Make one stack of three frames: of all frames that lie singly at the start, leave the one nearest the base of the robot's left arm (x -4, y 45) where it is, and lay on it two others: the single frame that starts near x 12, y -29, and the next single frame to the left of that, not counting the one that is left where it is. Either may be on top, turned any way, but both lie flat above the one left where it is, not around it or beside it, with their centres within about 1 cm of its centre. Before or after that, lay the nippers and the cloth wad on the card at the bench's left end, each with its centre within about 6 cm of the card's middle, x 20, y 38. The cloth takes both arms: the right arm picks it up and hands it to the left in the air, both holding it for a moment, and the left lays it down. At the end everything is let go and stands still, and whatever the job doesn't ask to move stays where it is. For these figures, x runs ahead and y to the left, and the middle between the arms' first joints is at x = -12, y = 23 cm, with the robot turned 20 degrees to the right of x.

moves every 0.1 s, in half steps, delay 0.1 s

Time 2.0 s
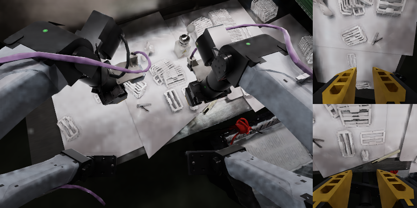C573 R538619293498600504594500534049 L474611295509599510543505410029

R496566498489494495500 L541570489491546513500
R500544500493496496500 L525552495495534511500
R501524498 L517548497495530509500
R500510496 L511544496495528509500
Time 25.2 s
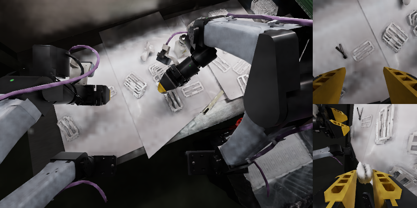C573 R506617301427555460537582545028 L451622298514592537599490487076

L597468511548542484500
L597466511548542484500
L600464510548542484500
L598462509549540482500
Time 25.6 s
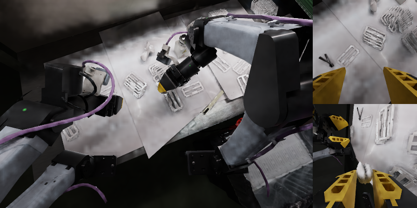C573 R506617301427555460537582545028 L464620295527583549593491465076

L598460509549538482500
L596456510552536481500
L596454515552534481500
L595454516554532482500
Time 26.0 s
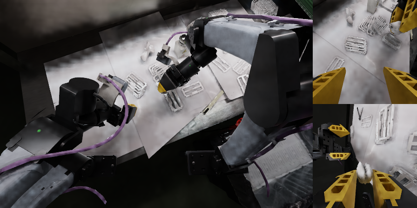C573 R506617301427555460537582545028 L476618291541573554584493446076

L594454523554532482500
L590452525552530481500
L574452531547522483500
L565454531544520484500
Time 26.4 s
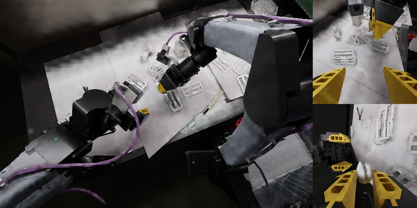C573 R506617301427555460537582545028 L489617291555559558572500431076

L558460527539520484500
L554464523537520485500
L552458522535518484500
L550458516533518483500
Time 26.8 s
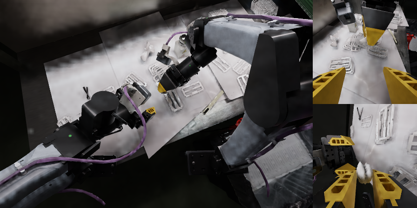C573 R506617301427555460537582545028 L493618293560553560568507427076

L546460514532518485500
L543464513530520484500
L544466511530522484500
L543464508529524483500
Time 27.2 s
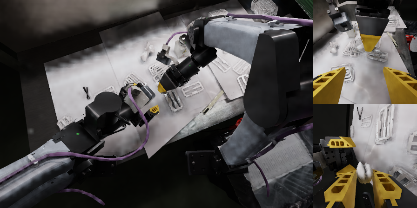C573 R506618300427555460537581545028 L497618295563548561564512424076

L538462505526520484500
L532458503522516484500
L526462502518512487500
L522468500514512489500
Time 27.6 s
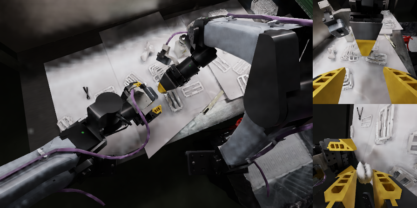C573 R506618300427555460537581545028 L499616295567543560561514422076

L522472500513510488500
L521472499513510488500
L518474500512508490500
L513478502509506491500
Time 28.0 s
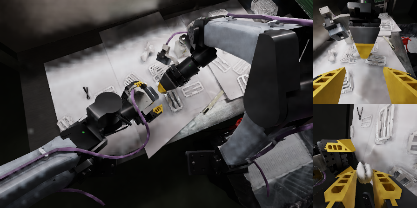C573 R506618300427555460537581545028 L500615295569540560559515421076

L510482503507504495500
L505488503504502496500
L502494501
hold
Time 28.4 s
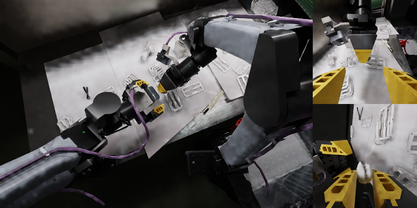C573 R506618300427555460537581545028 L501613295572536559558516420076

hold
L498504499
L498504499
L498504499
L498504499
L498504499
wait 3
L506506510
L513510518
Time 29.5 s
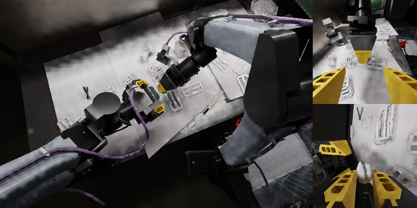C573 R506618300427555460537581545028 L501613295572536559558516420076

L522510527
L529494532504498496500
L532476539509498491500
L533462541513498488500
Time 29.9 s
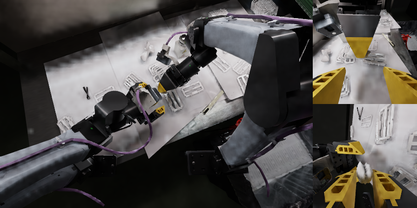C573 R506618300427555460537581545028 L503621297570544557557514419076

L529456535514498489500
L525458530513498488500
L523464530512498490500
L525470530511498492500
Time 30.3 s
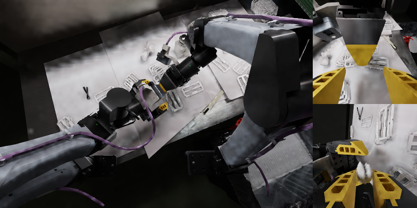C573 R506618300427555460537581545028 L505621299570541558557515419076

L527470531508498493500
L527468531509498491500
L524466528511498492500
L518468522510498494500
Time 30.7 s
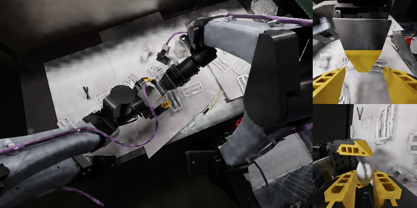C573 R506618300427555460537581545028 L507621301571541558557515419076

L515468519508498493500
L515468519508498493500
L515468519508498493500
L515468519508498493500
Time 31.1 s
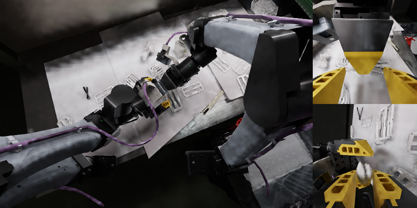C573 R506618300427555460537581545028 L507620302571541558557515419076

L512474515507500495500
L507486508
hold
hold
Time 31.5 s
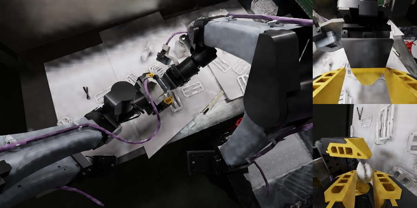C573 R506618300427555460537581545028 L509617304572537559558516420076

hold
L500500500500500500495
L500500500500500500495
L500500500500500500491
L500500500500500500491
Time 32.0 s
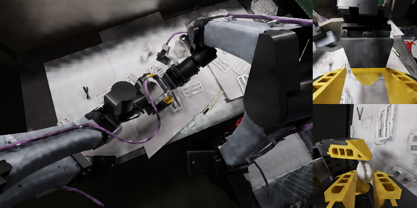C573 R506618300427555460537581545028 L509617304572537559558516420069

L500500500500500500491
L500500500500500500491
L500500500500500500491
L500500500500500500491
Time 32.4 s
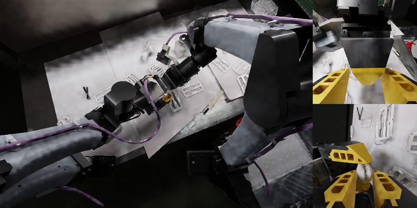C573 R506618300427555460537581545028 L509617304572537559558516420055

L500500500500500500491
L501500498500500500491
L501500498500500500491
L501500498500500500491
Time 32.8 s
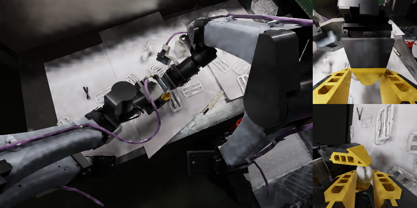C573 R506618301427555460537581545028 L509617304571537560558516420049

L501500498500500500491
L500500500500500500495
L500500500500500500495
L500500500500500500495
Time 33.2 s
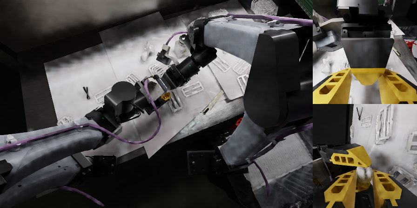C573 R506618301427555460537581545028 L509617304571537560558516420047

L500500500500500500506
hold
hold
R500500500500498500532
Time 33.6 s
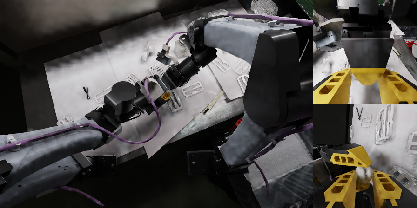C573 R506618301427555460537581545028 L509617304571537560558516420047

R500500500500498500532
R500500500500500500518
hold
hold
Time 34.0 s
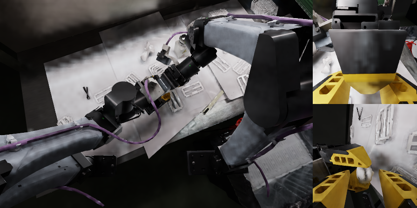C573 R506618301427555460537581545059 L509617304571537559558516420047

hold
R513492506 L491500495495498502500
R523482512 L485502490490496506500
R546476525505500494500 L470504485485494512500
R562470540512502490500 L458504481478492516500
R578480546517504484500 L443514480475490519500
